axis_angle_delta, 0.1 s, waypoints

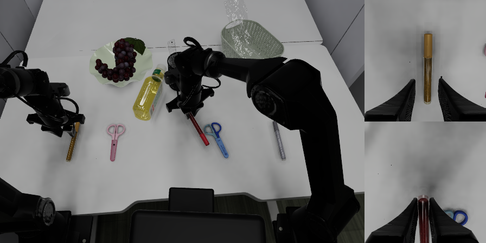R 330 -34 45, 0 -1 -100, 41 -91 1, 14. L 256 326 58, 0 0 -100, 0 -100 0, 31. Camera -114 -1 697, 54 -1 -84, -1 -100 1

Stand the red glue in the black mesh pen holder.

right position: 0.2 0.0 0.8; rotation: 0.87 0.16 -0.46 1.1; gripper: 0.0
left position: 0.1 -0.1 0.1; rotation: -0.79 0.61 0.03 0.4; gripper: 3.2
